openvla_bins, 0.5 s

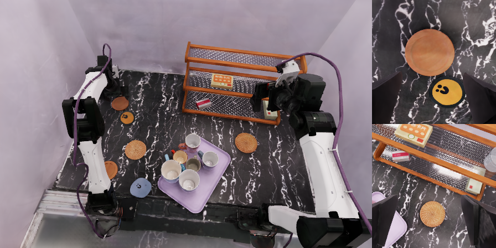R 282 -100 722, -22 -52 83, 97 -20 13, 90. L -348 -135 1025, -6 10 99, 99 -11 7, 89. Camera 893, 1 -50 -86

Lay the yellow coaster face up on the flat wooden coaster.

128 128 128 128 128 128 255 144 160 117 127 121 113 255
